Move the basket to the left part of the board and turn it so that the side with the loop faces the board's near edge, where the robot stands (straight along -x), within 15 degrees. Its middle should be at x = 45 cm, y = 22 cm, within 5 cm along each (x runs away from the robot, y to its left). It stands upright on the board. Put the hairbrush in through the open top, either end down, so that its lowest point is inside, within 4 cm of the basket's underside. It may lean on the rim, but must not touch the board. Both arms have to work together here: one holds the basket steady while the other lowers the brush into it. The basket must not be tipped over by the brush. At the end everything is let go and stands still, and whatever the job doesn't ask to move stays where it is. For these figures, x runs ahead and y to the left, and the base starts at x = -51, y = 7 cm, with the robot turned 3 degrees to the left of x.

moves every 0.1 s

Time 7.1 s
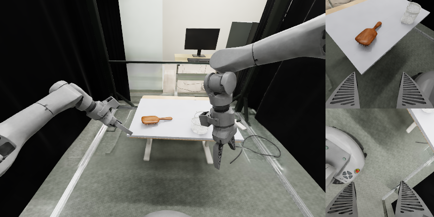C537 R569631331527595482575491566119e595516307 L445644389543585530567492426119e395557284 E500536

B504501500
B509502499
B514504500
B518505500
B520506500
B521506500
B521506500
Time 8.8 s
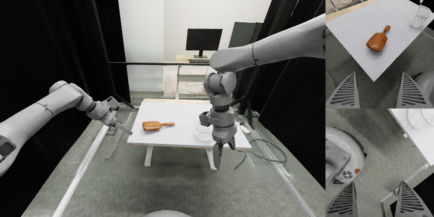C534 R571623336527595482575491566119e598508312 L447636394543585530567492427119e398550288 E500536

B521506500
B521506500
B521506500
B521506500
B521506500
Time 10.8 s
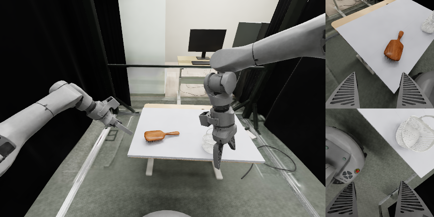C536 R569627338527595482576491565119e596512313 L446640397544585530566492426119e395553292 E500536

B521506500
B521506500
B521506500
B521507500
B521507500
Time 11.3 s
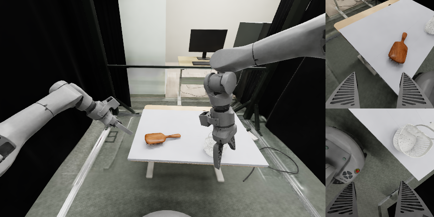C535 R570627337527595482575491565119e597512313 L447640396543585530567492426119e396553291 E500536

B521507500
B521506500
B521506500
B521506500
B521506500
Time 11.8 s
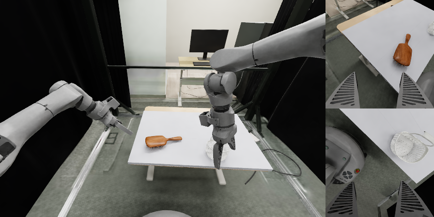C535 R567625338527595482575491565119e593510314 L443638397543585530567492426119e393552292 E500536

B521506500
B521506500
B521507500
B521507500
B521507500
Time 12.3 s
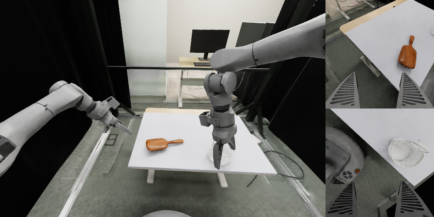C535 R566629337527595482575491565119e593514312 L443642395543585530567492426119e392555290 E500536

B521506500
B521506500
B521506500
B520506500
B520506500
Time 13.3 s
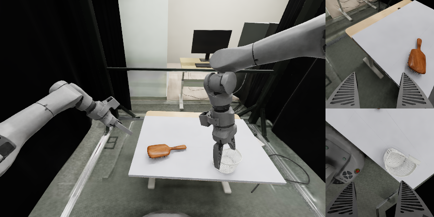C535 R568622333527595482575491566119e595507309 L445635392543585530567492426119e395548287 E500536

B521506500
B521506500
B521506500
B521506500
B521507500
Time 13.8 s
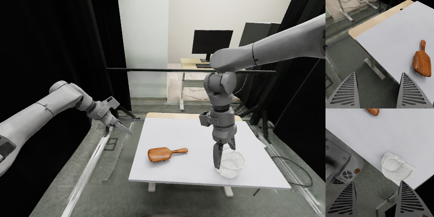C535 R568626339527595482574491566119e595511315 L444639396543585531568492427119e395552290 E500536

B521507500
B521507500
B521506500
B521506500
B516505500
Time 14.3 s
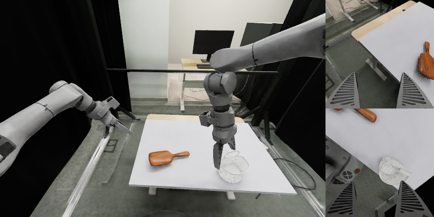C535 R568626342527595482575491566119e594511317 L444639400543585530567492426119e394552294 E500536

B511504500
B507503500
hold
hold
hold
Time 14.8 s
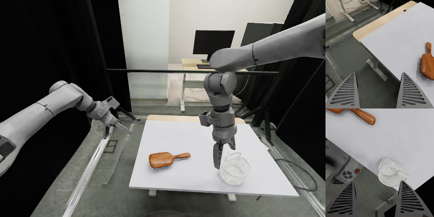C536 R569630334527595482575491566119e596516310 L445643392543585530567492426119e395557287 E500536

hold
hold
R503506499501499499460
R505511498501498499460
R512527497501497500460
R517542494500497500479
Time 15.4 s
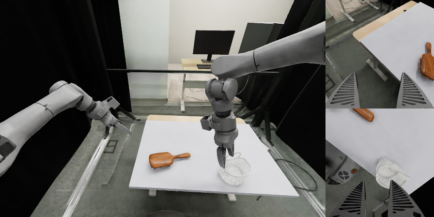C536 R573637334529595484572489568061e598519309 L445643392543585530567492426119e395557287 E500536

R514546489499499500487e506518499
R510544489e501511500
R507534495
R506529495
R505523495
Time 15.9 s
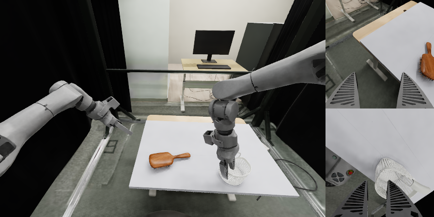C536 R578654330529594484572490569054e600526309 L445643392543585530567492426119e395557287 E500536

R504518496e498501501
R502510498500500500460e497496502
R499501504501499500460
R499499504501499501464
R500500503501499500490
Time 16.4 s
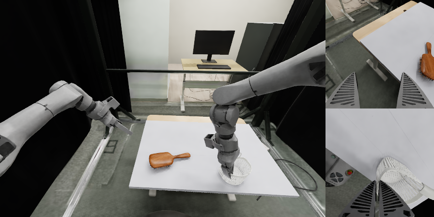C536 R579658329529594483572490569007e599527309 L445643392543585530567492426119e395557287 E500536

R499500501500500500493
R498501501500500500494
R498501501500500501494
hold
hold
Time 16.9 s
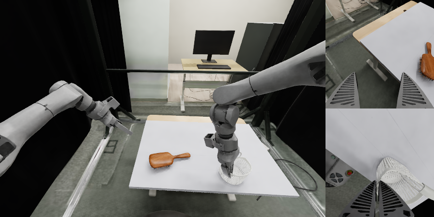C536 R579658330528595484572490569006e599526309 L445643392543585530567492426119e395557287 E500536

hold
hold
R500488499
R500475499
R493463505501490500494
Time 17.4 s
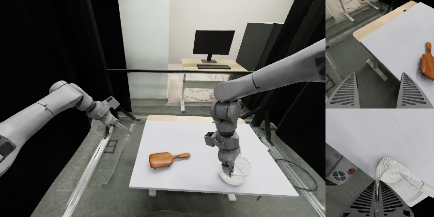C536 R577652328528595484570492571006e599523309 L445643392543585530567492426119e395557287 E500536

R488457510501480499494e487465502
R480471513501470499494e481473507
R479486517502465499494
R477495514500463499494
R480499512499464499494e484490505
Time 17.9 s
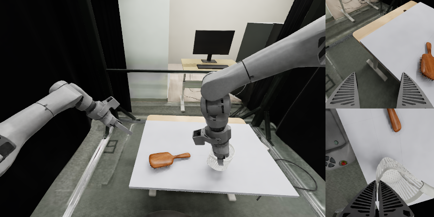C536 R567643336532595502523490597006e593515311 L445643392543585530567492426119e395557287 E500536

R481500514499464499494e483479503
R479497520500463500494
R479497524501463500494
R480497526501464500494
R479496529501463500494
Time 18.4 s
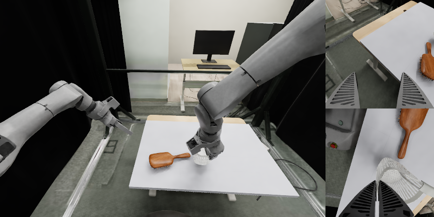C536 R557644346525595521459490591006e587504310 L445643392543585530567492426119e395557287 E500536

R478496532500463500494
R478496534500463500494
R478496538501464500494
R476496539501464500494
R475497541501464500494e503501499
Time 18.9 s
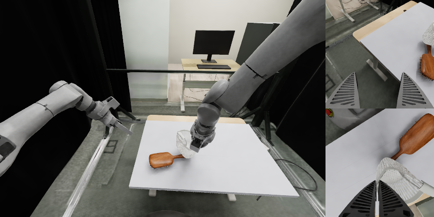C536 R544643364506594532411490545006e584497309 L445643392543585530567492426119e395557287 E500536

R473497544501464500494e504509503
R475500542499465500494
R472503542499465500494
R471505542500465499494
R472509538500468499494e484538517
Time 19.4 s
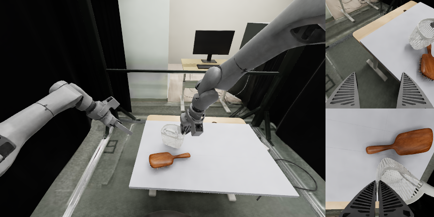C536 R529643386486594531402491483006e580505313 L445643392543585530567492426119e395557287 E500536

R472512534499471499494e481545516
R477516526498478500494
R480519520499482500494
R485524511499489500494
R492529505499494500494
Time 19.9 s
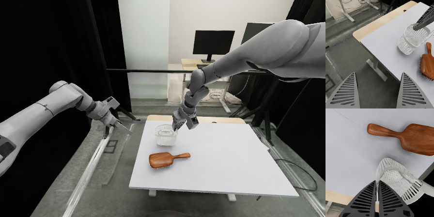C536 R518651397477594524412490453006e571524318 L445643392543585530567492426119e395557287 E500536

R499526501
R501520499
R501510500500500500526
R501503501501500500526
R502501501501500500521
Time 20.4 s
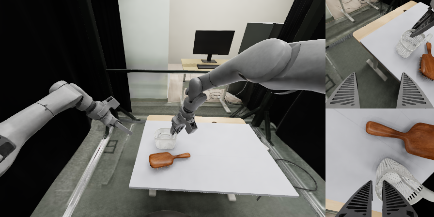C536 R518658396477595523413490451029e569530318 L445643392543585530567492426119e395557287 E500536

R503499503e503502500
R503497505
R502498502
hold
hold
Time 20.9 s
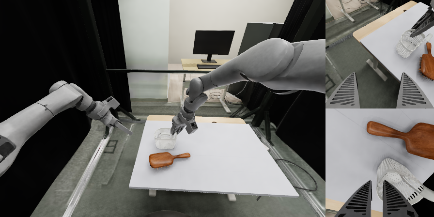C536 R518658397477594523413490451031e570531318 L445643392543585530567492426119e395557287 E500536

R500499502
R500499502
hold
hold
hold
R502490497
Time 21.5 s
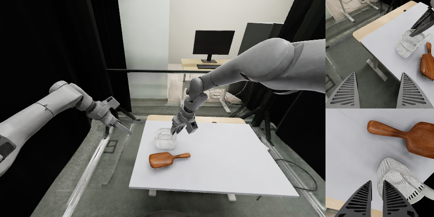C536 R519657397477594523413491451031e571529318 L445643392543585530567492426119e395557287 E500536

R505479494
R509460490500499501500
R511448486500497501500
R512461480500487504500
R511481475499477507500
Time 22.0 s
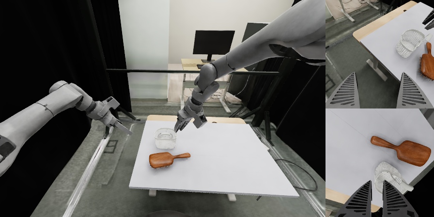C536 R523642388471594518421487440031e580514315 L445643392543585530567492426119e395557287 E500536

R511497473499473509524e534500491 Le499494502
R508502475500472510524e532511492 Le499494502
R506507474501471511538 L509497505500500500460
R507511474502470511527 L524499504500500499460
R507512476504469510520 L545500506500500499476
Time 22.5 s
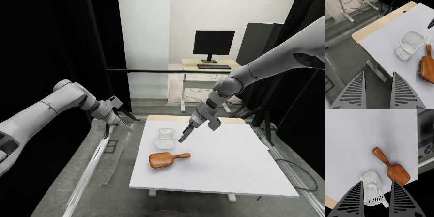C536 R527644376452587499466480408079e592519312 L450643394543585531567492427074e397557290 E500536

R508513478506469509508 L560500507
R508514480508469508500e516535495 L570499507
R509515481509469507500e512537495 L572498507
R507516485509475506500 L565498506
R505517488508479504500 L556499505
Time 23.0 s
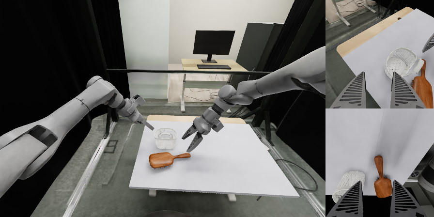C536 R532650368446583486518495402084e597533310 L481642398544584531567492427075e410562299 E500536

R502517491506486502500 L539500504
R500518494503491501500 L528500502
R499511496501495500500 L513501500
R499505496 L505502499
R498501497 L500503499
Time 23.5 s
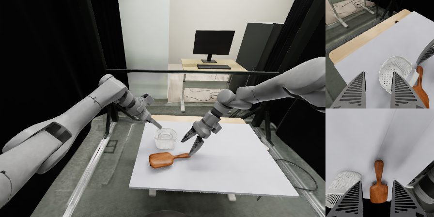C536 R532655367447583484529499404084e596539311 L490642399544584531567491426075e416563303 E500536

R499501497 L500503498
R499500497 L500503498
R500500498 L500503498
hold
hold
hold
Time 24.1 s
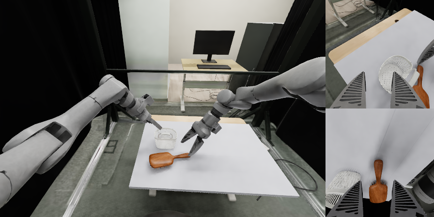C536 R532655366447583483529499404084e595540311 L490642399544585530567492426075e417563303 E500536

R496509497500500501471 L503512500499499500488
R493518495500500501471 L506523499499499500488
R487527493500501500486 L510532499499500500494
R482531493 L510534501
R482529493 L508527503
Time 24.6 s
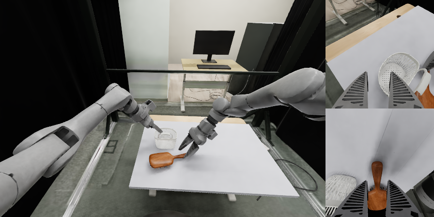C536 R527665363447583483529499404054e593545311 L492654400543585530568491427061e420566303 E500536

R485525495 L507520502
R489518497 L504510501
R491513498 L502505499
R495507501501500501460 L500502500500500500460
R498503502501500501460 L500502500500500500460
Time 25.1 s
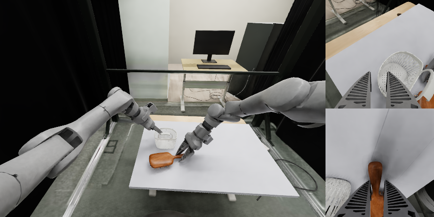C536 R523671362447583483529499404031e590550311 L494657400544585530568491427030e422567304 E500536

R500500500500500500464 L500500500500500500460 B500500500
R500500500500500500474 L500500500500500500483
R501499502500500500475 L500500500500500500494
R502499503501500500475 L500500500500500500494
L500500500500500500494
